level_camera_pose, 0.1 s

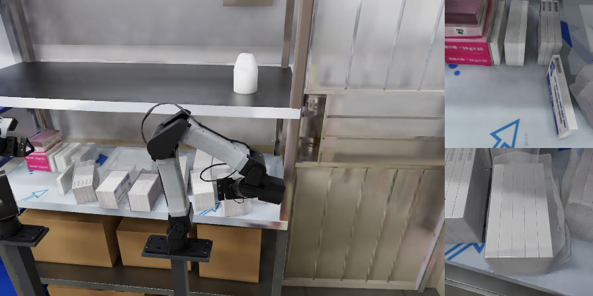R 47 632 900, -13 58 80, 99 0 16, 95. L -719 553 1027, 8 55 83, 100 -2 -9, 98. Camera 783, 0 47 88, 100 0 0
R512658475487558580599500516095 L320638507508555583600498491098

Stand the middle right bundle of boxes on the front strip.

done
